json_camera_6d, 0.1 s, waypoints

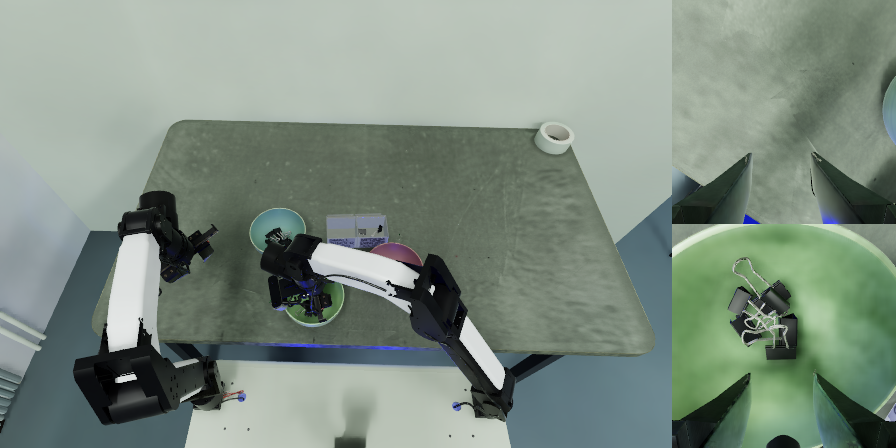R -38 164 923, 13 42 90, -23 -87 44, 36. L -310 90 854, 0 35 94, 76 -61 23, 35. Camera 922, 1 -56 -83
{"right": {"position": [-0.038, 0.164, 0.923], "rotation": [-0.966, 0.260, 0.019, -0.225, -0.871, 0.438], "gripper": 0.036}, "left": {"position": [-0.310, 0.090, 0.854], "rotation": [-0.651, -0.710, 0.266, 0.759, -0.609, 0.230], "gripper": 0.035}}

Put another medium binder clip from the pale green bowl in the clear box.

{"right": {"position": [-0.034, 0.168, 0.934], "rotation": [-0.944, 0.329, 0.015, -0.287, -0.847, 0.448], "gripper": 0.036}, "left": {"position": [-0.310, 0.090, 0.854], "rotation": [-0.655, -0.708, 0.264, 0.756, -0.609, 0.240], "gripper": 0.034}}
